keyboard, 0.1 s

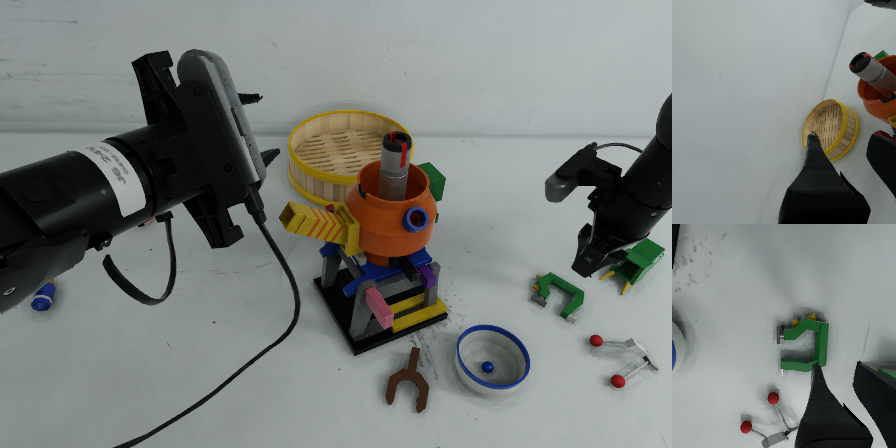R 331 444 428, -9 99 13, 71 -2 70, 30. L -66 215 355, 53 20 83, 33 85 -41, 43. Camera 515, 1 67 74, 100 -1 0

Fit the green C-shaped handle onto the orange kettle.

L> d4 r2 s2 i3 e2 j3
